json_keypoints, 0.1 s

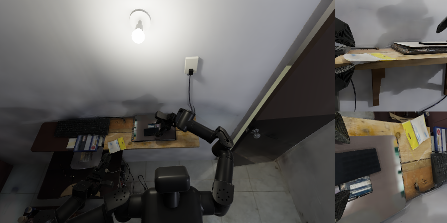R 525 103 65, 11 66 -74, 99 -17 0, 82. L 358 424 26, 94 -30 -19, -18 6 -98, 35. Camera -91 2 1206, 56 0 -83, -3 -100 -2
{"right": {"points": [511.2, 24.6, 154.2, 474.6, 111.9, 64.6, 574.9, 95.0, 64.9]}, "left": {"points": [246.1, 459.7, 49.5, 353.4, 425.9, -0.4, 363.3, 422.5, 53.4]}}

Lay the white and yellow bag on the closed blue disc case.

{"right": {"points": [511.1, 24.7, 154.2, 474.3, 112.0, 64.6, 574.9, 95.0, 64.8]}, "left": {"points": [248.6, 458.0, 28.8, 358.0, 423.7, -16.5, 365.7, 421.0, 39.1]}}
